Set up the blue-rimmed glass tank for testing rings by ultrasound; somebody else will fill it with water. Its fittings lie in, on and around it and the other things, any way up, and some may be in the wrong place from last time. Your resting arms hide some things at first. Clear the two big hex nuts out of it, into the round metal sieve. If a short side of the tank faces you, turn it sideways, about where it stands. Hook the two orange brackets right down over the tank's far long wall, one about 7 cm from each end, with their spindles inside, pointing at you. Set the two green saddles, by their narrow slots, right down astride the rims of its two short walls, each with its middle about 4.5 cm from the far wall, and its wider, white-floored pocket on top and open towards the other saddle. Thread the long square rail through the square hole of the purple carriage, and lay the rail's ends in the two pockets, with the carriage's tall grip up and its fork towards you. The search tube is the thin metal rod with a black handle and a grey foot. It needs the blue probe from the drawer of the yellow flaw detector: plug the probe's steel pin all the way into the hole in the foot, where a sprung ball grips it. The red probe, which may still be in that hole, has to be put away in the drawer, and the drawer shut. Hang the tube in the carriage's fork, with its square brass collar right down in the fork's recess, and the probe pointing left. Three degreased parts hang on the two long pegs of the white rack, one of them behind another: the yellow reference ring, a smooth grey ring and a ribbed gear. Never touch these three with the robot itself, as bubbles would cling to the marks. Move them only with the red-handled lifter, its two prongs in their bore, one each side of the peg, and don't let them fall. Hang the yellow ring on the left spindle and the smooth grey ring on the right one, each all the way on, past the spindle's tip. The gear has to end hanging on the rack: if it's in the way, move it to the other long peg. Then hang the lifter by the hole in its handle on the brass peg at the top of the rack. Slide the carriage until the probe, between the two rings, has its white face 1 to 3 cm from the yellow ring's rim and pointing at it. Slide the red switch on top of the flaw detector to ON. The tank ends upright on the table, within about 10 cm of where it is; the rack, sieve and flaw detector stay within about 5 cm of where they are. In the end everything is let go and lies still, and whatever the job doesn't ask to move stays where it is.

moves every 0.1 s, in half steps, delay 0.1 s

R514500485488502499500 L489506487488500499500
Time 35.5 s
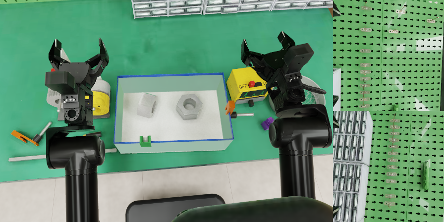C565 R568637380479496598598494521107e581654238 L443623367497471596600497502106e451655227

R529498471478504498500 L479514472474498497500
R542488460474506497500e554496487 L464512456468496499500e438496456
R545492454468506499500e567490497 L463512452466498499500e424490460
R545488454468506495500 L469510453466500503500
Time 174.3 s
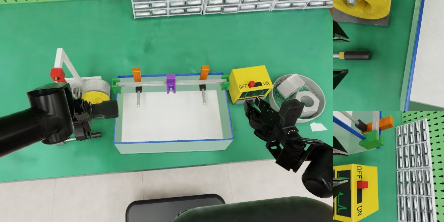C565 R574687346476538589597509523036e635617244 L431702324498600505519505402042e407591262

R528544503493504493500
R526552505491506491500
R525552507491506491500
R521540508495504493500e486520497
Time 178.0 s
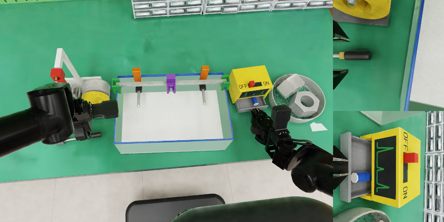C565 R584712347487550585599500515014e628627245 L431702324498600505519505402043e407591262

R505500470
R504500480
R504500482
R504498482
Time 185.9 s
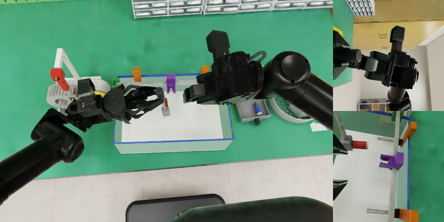C565 R518662335462590520592535517040e608615279 L499644329597484518518501402020e411618253

L522500498502502484490
L514500499499500490490
L512498499499500492490
L514498499501500490490
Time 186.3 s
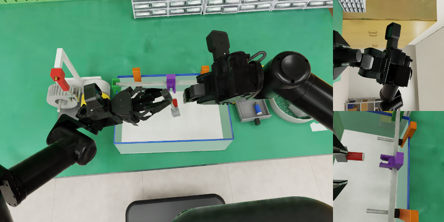C565 R518662335462590520592535517040e608615279 L502644329596476517518500402020e416623254

L518498500501502488490
L516498500499502486490
L510498501501500492490
L506500499
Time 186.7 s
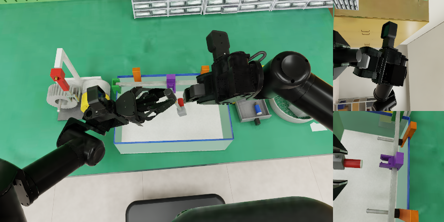C565 R518662335462590520592535517040e608615279 L505643328594469516517500401020e419626255

hold
hold
hold
R488520503500502502500
R473540505502506504500
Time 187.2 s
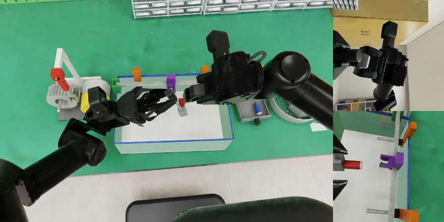C565 R516664337461589522592536516040e606616279 L505643329594469516517500401020e420626255

R474546501
R480540498
R483532504
R484530502
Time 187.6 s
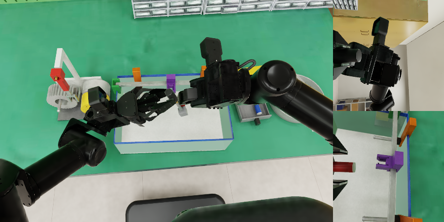C565 R513670337461589523592537515040e604618279 L505643328594469516517500401020e420627255

R490520501500502500460
R496508500500502500460
R498504498498500502473
R498502498498500502484
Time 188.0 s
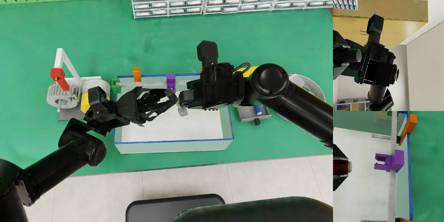C565 R512672338461589523592537514018e602619279 L505643328594469516517500401020e420627255

R498502498500500500484
R498502498500500500484
R497502506
R499500514
R498500522
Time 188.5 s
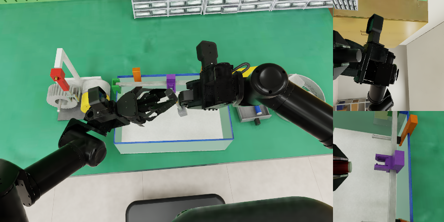C565 R511673338460589522592537514018e601619280 L505643329594469516517500401020e420627255

R500500524
R500498524
R498496524
R496496522
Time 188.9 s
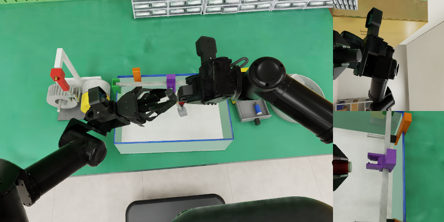C565 R511673343461589522592537514018e599618282 L505643328594469516517500401020e420627255

R496498518
R498498516
R498498516
R498498518
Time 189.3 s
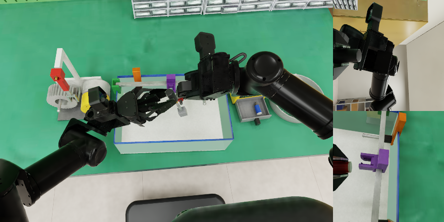C565 R510673346461589522592537514018e597617283 L505643328594469516517500401020e420627255

R499496512
R499496506
hold
hold
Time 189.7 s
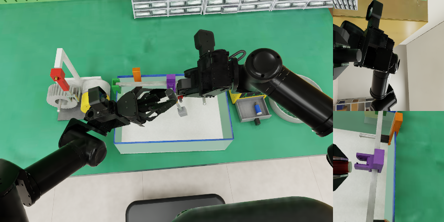C565 R511673347461589522592537514018e598616283 L505643328594469516517500401020e420627255

hold
R530500501500500496490
R560500502501500490490
R562500506501500490490
R558498506501500492490
R568498505501502490490
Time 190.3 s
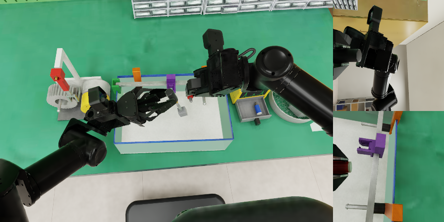C565 R521673347466591522594532515018e602614283 L505643328594469516517500401020e420627255

R580498508501502488490
R548498505501500492490
R548498505501502492490
R562498502501500490490
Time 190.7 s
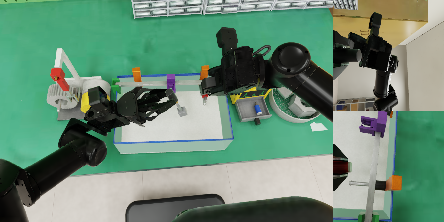C565 R532673348472593523596525515018e607612281 L505643328594469516517500401020e420627255

R580498506501502488490
R550498505501502492490
R550500503501502492490
R564502502501500490490
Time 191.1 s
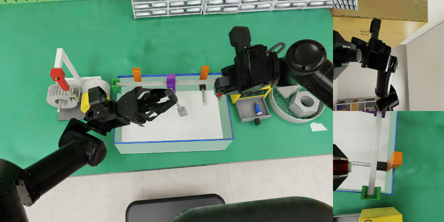C565 R543673348478595523597519514018e612609279 L505643328594469516517500401020e420627255

R580502506501502488490
R550500505501502494490e513500491
R548504505501500494490e511502491
R562510502501500490490
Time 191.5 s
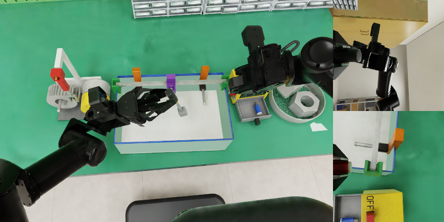C565 R555673349484596524598513515018e616608277 L505643328594469516517500401020e420627255

R578512504501502488490
R550508503501502494490
R546518503499502494490
R554530501499500490490
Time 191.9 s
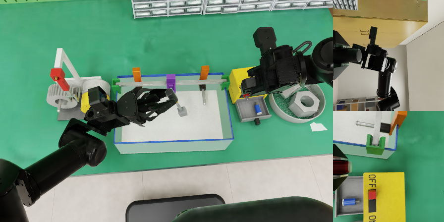C565 R566676350489596524599507515018e619607275 L505643328594469516517500401020e420627255

R570536503501502488490
R548552499501502494490
R532568497498502496490
R521576494
